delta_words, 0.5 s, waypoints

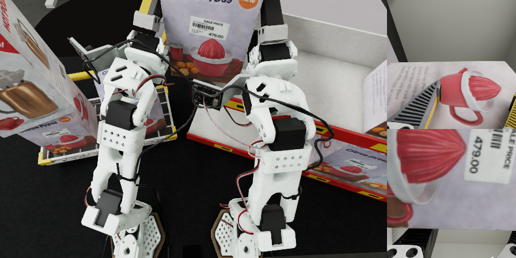R 85 199 249, -10 0 100, -3 -100 0, 58. L -36 203 273, 31 -9 95, 2 -99 -10, 58. Camera 563, 0 91 42, 100 0 0

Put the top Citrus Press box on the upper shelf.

R right 62 down 6 near 30 cw 15 tipleft 1 close 1 L right 82 down 6 near 20 cw 12
